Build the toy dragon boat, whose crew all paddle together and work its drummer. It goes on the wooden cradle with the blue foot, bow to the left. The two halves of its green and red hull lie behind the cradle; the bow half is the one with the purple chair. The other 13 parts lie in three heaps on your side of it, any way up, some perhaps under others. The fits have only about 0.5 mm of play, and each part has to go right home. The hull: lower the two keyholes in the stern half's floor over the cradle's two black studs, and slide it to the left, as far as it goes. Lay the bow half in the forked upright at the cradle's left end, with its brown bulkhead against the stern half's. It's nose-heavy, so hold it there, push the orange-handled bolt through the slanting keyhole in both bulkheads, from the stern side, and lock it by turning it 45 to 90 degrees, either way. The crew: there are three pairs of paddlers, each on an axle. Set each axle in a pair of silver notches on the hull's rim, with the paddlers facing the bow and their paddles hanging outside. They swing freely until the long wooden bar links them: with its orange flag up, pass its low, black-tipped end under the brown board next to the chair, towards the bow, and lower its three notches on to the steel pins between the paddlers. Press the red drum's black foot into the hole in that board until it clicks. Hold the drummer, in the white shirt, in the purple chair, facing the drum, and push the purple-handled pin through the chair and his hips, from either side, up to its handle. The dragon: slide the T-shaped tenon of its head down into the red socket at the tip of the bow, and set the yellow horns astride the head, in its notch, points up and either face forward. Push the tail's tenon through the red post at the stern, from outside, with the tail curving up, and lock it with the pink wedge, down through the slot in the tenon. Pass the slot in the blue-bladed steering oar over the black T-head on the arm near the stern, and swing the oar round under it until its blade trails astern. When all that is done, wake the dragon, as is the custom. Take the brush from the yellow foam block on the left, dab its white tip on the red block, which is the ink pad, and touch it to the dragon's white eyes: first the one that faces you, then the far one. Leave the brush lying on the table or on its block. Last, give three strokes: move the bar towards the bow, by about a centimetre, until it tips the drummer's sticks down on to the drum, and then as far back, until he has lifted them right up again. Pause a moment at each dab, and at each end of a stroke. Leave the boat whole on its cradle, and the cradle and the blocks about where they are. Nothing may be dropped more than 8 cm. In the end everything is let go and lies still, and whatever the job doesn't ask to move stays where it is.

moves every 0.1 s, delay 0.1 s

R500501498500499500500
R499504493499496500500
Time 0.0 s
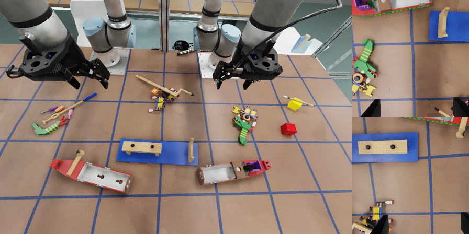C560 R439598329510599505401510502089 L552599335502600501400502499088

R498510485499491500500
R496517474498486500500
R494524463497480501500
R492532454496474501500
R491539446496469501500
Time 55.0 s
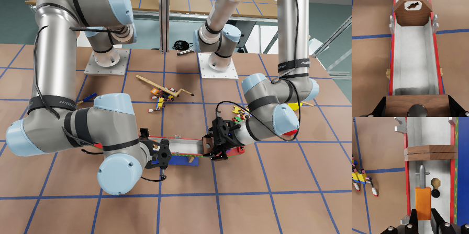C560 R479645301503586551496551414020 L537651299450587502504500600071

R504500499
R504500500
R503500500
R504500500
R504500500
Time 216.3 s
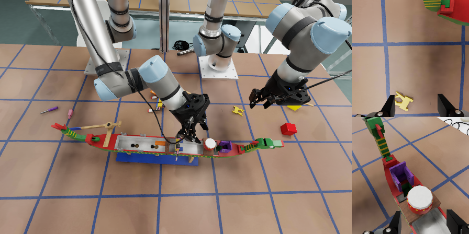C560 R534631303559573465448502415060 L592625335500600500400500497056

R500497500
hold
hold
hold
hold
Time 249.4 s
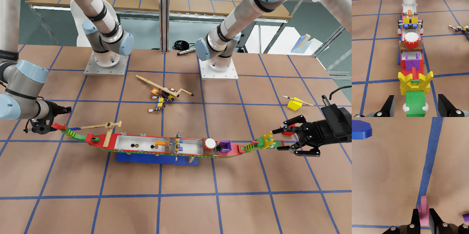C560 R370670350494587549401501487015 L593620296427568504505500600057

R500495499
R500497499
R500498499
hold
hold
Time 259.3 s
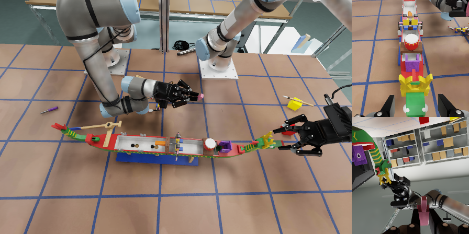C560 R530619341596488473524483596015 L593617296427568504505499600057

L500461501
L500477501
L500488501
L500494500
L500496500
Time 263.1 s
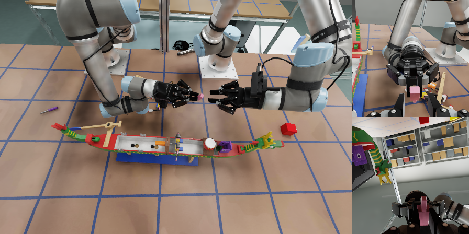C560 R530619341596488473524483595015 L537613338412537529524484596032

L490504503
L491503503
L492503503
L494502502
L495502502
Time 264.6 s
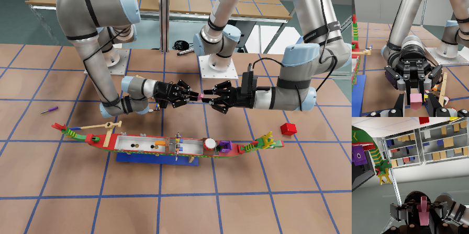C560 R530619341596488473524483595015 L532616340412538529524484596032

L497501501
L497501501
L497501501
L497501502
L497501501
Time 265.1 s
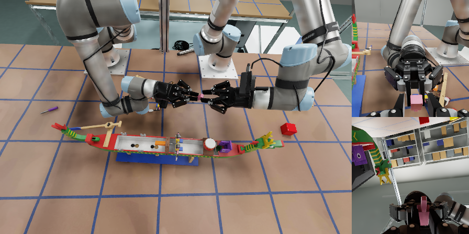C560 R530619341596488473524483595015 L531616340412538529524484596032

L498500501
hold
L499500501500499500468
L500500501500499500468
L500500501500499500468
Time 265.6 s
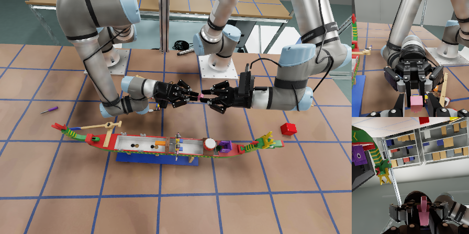C560 R530619341596488473524483595015 L530616341412538529524484596032

hold
L501500500500500500480
L501500500500500500484
L501499500500500500484
L501500500500500500484
hold
L500500500
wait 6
R499500500500500500514
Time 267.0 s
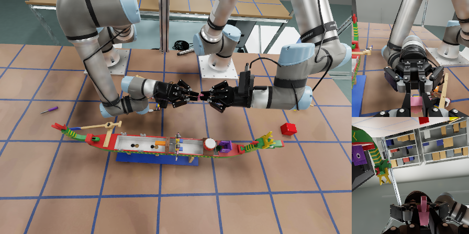C560 R530619342596488474524483596015 L530616341412538528523484596016

R499500500500500500513
R499500500500500500513
R499500500500500500513
R500500500500500500512
hold
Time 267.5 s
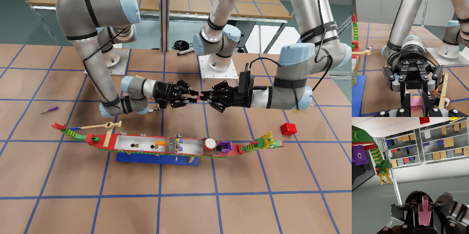C560 R530619341596488473525483595029 L530616341412538528524484596016

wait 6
R497500500
R495500501
R492501501
R490501502
R490501502
R491501502
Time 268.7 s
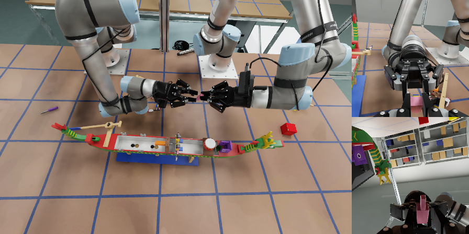C560 R529619342596488474524483596029 L530616341412538528524484596016

R491501501
R492501501
R493501501
R493501501
R494501501
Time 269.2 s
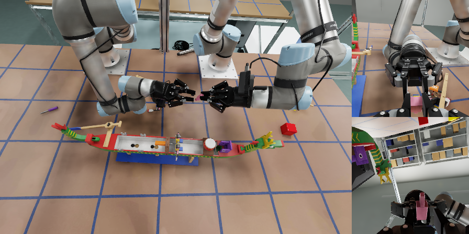C560 R526620343596488474524483596029 L530616341412538528524484596016

R494501501
R495501501
R495500500
R495500500
R495500500
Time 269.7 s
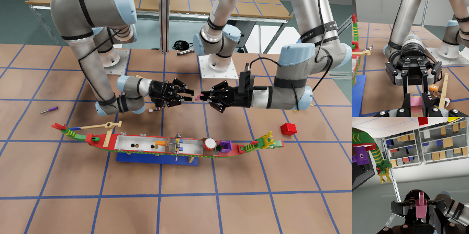C560 R525620343596488474524483596029 L530616341412538528524484596016

R495501500
R495501501
R495501501
R495501501
R495501500
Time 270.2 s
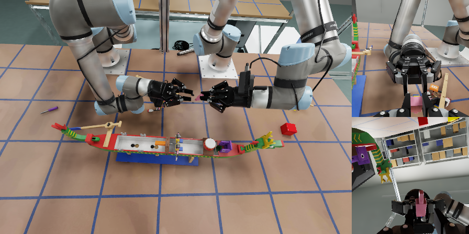C560 R524620343596488474524483596029 L530616341412538528524484596016

R496500500
R497500500
R498500500
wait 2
R499499497501501500500
R497497490504502499500
R495493480509503499500
R492489467516505498500
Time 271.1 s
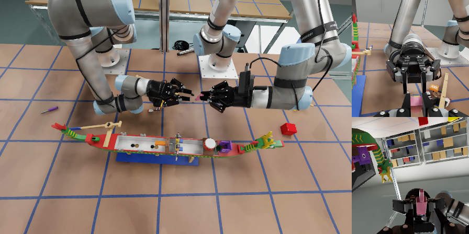C560 R522620343596488473525482595029 L530616341412538528524484596016

R488485453522507497500
R484481441529509496500
R478478430534512495500
R473476421539514494500
R466475415543516492500
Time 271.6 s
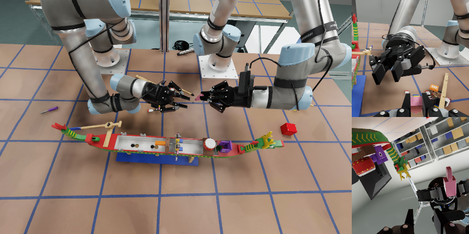C560 R518614326592494462532456584029 L530616341412538528524484596016

R460475412547519491500
R454475412550521489500
R448476414551523488500
R443478418552525487500
R438480423552526486500
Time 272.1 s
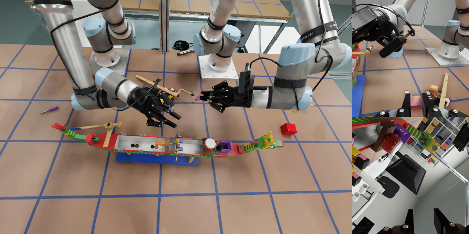C560 R505607300582509444538419544029 L530616341412538528524484596016

R434483431551527485500
R432485439549528485500
R431487449547529485500
R431489459545529485500
R433490468542529486500
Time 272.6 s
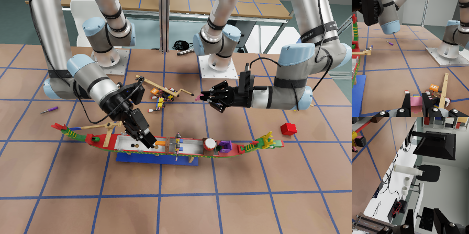C560 R485602281567530432529405486029 L530616341412538528524484596016

R436491477538528487500
R441493484534526488500
R448494490529524489500
R456495494525521491500
R464496497520517493500
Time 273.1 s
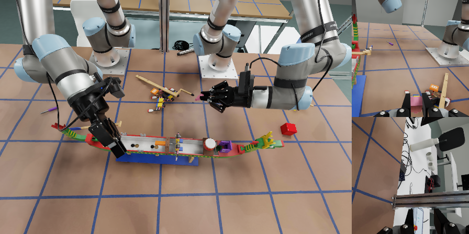C560 R469600275554547430509414450029 L530616341412538528524484596016

R474497499514512495500
R483498500509508497500
R491499500505504498500
R495499500502502499500
R498500500
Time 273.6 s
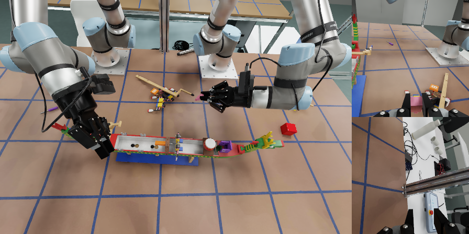C560 R461600275548554431498422437029 L530616341412538528524484596016

hold
hold
R498501499501501500500
R492502499505504499500
R482505499510509497500
R470507500515515495500
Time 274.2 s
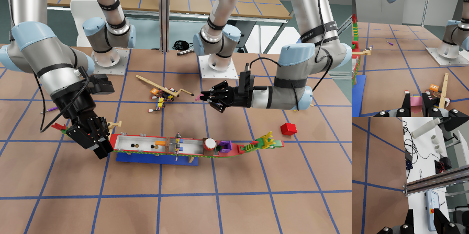C560 R460600275547555431496423436029 L530616341412538528524484596016

R458510503521521492500
R446512507526527491500
R435515513531533489500
R427516521535538488500
R421516530538543488500
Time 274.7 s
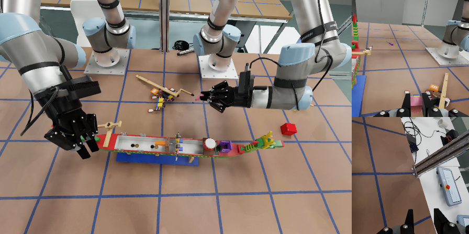C560 R447603276537567435475440424029 L530616341412538528524484596016

R417515540539547488500
R416513551540550489500
R417511562539551491500
R420507571538552493500
R425504578537552495500
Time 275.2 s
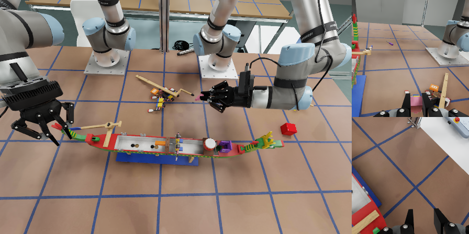C560 R420608291517588456428481433029 L530616341412538528524484596016

R431500583535550497500
R438496584533548498500
R446493583530544500500
R455491578526539501500
R464490569522533502500
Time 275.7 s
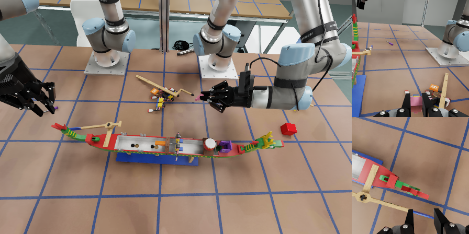C560 R400607315504599485404500473029 L530616341412538528524484596016

R472490557518527502500
R481492542513519502500
R488494527508512502500
R493497516504507501500
R497498508502503501500
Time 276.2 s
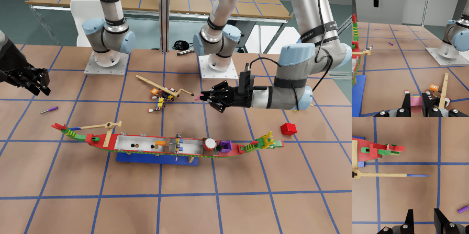C560 R393605329501600499400500496029 L530616341412538528524484596016

R498499503
hold
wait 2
R500513499
R500541498
R500568499
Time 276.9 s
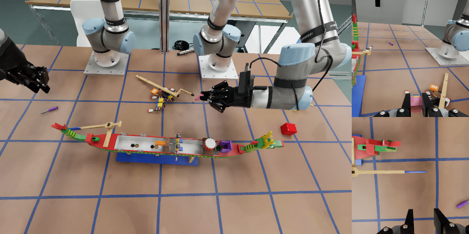C560 R393605330500600500400500497029 L530616341412538528524484596016

R501575500
R501561501
R501541502
R501523501
R501512501
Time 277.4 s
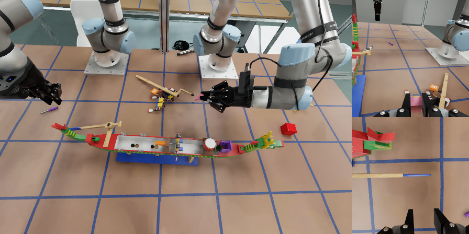C560 R393622330500600500400500497029 L530616341412538528524484596016

R501506500
R501504500
R501502500
hold
hold
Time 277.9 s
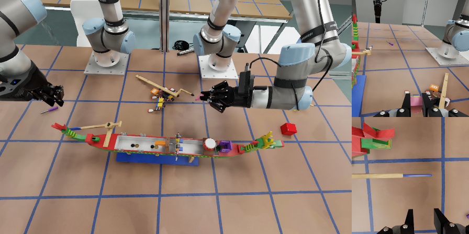C560 R393625330500600500400500497029 L530616341412538528524484596016

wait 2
L500494500
L500488500
L500482500
L500482499
L500486500
L500491500
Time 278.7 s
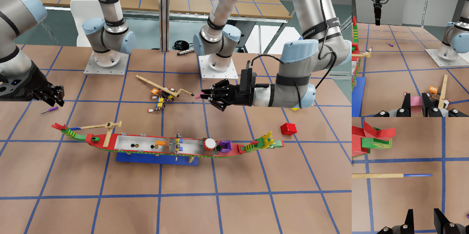C560 R393625330500600500400500497029 L530613341412538528524484596016

L500494500
L500497499
L500498499
hold
hold
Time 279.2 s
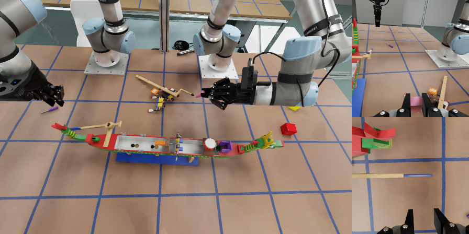C560 R393625330500600500400500497029 L530611341412538528524484596016

L499501498
L496505495500501497490
L490510488500502495490
L483517480500503491490
L474523471500504488490
L464528462500504485490
L453532454499503482490
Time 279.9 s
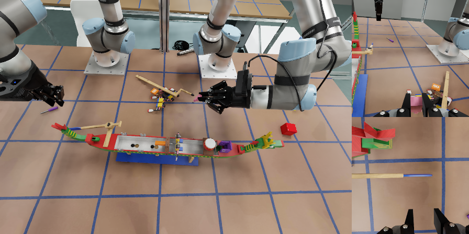C560 R393625330500600500400500497029 L526615335416545530525483595016

L442534447497502481490
L429535442496501480490
L416534439494499480490
L403531439492498481490
L390527441491496483490
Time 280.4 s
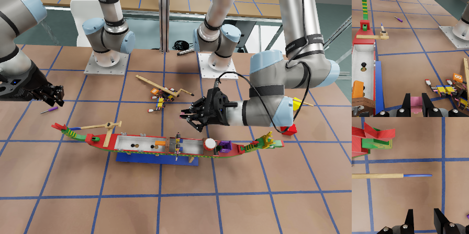C560 R393625330500600500400500497029 L506625319427562529523481596016

L412519457492496488490
L404515461492495491490
L397512467491494493490
L384509471490492495490
L374505477490491497490
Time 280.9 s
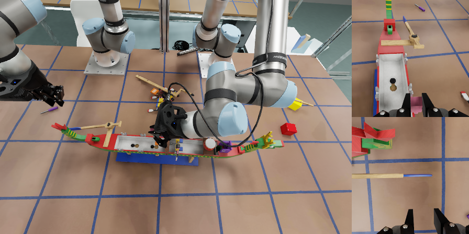C560 R393625330500600500400500497029 L476630305434573519516488598016

L400503485492493499490
L401500492493493501490
L404498498494493503490
L405496502494493504490
L410495506495494504490
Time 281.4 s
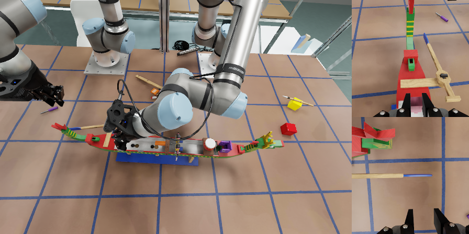C560 R393625330500600500400500497029 L447630301433574509509496600016

L423495508496495504490
L442497508497496504490
L462499506498498503490
L478501504
L489502502
